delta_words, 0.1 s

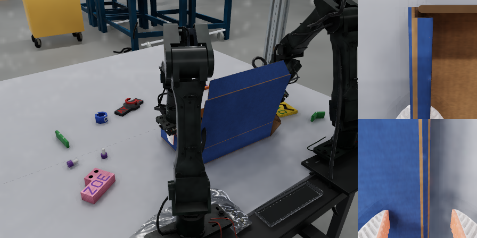R 302 562 1044, -60 70 -39, 58 72 38, 47. L -20 589 857, -7 99 10, 84 1 54, 8. Camera 625, 0 51 86, 100 0 0

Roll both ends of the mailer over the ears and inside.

R left 20 up 6 near 17 tipnear 2 cw 1 tipleft 1 open 1 L right 0 close 8
